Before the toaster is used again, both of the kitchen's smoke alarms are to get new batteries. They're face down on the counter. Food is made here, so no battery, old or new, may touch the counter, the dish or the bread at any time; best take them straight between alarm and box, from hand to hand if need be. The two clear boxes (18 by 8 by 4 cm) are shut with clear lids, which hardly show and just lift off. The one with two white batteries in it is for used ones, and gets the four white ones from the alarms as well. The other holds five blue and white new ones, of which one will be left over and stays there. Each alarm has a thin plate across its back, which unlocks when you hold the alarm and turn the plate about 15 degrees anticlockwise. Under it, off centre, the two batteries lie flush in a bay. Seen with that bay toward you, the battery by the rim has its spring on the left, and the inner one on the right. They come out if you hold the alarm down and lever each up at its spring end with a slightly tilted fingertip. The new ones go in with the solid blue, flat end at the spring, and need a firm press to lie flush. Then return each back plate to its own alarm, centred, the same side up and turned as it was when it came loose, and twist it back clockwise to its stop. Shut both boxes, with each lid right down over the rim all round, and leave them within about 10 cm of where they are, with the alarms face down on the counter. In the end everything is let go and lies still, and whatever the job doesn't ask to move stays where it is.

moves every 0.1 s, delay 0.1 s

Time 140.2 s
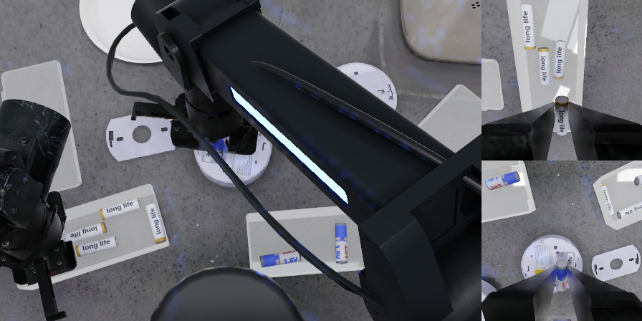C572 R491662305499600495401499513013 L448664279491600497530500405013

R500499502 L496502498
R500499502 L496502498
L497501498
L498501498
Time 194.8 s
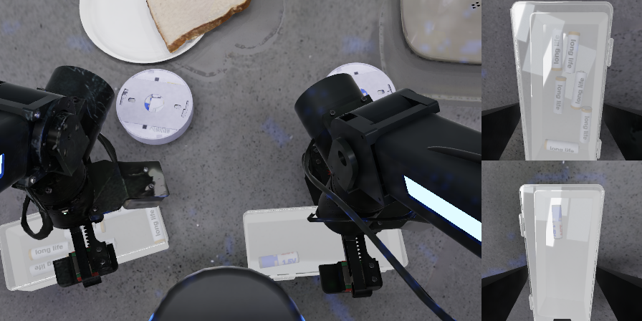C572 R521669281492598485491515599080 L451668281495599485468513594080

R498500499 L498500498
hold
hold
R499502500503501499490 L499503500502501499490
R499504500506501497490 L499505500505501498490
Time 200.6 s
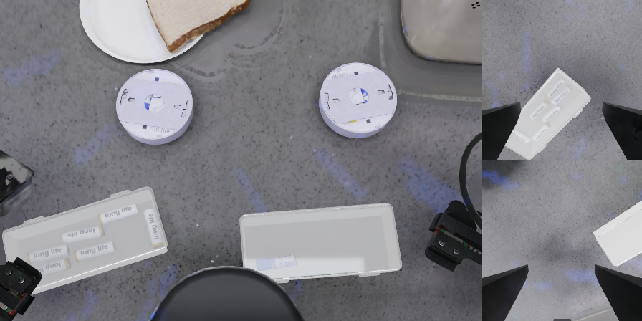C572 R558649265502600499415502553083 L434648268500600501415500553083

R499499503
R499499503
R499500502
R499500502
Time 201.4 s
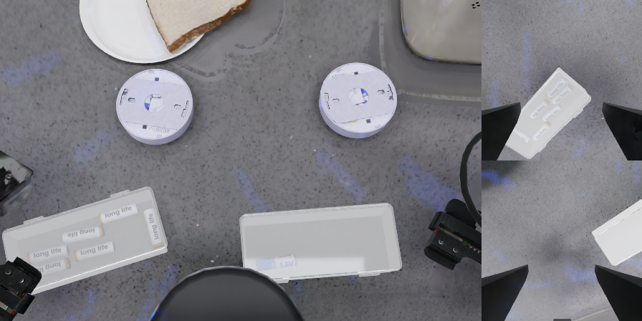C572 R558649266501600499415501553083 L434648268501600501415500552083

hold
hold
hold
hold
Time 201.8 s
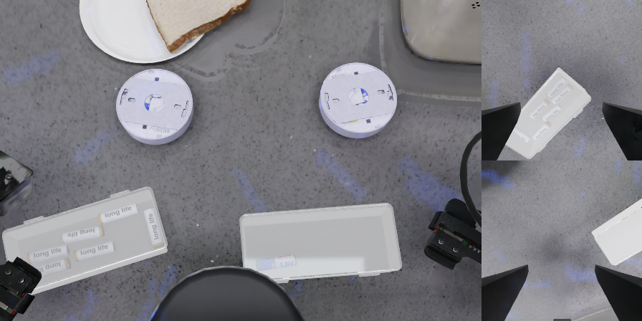C572 R558649266501600500415501553083 L434648268501600501415500552083

hold
hold
hold
hold
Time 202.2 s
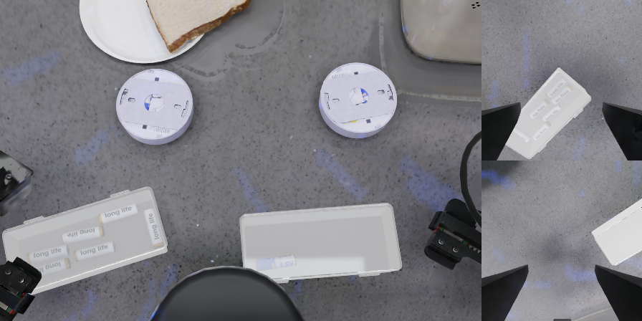C572 R558649266501600500415501553083 L434648268501600501415500552083

hold
hold
hold
hold
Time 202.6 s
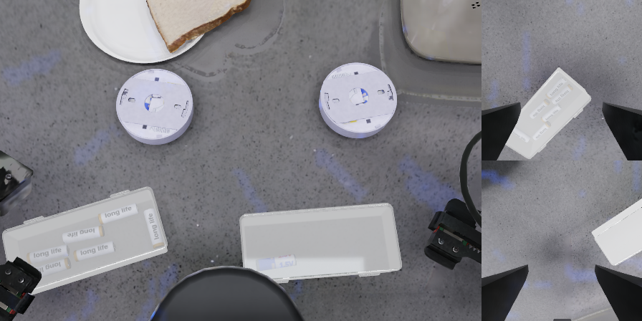C572 R558649266501600500415501553083 L434648268501600501415500552083

done
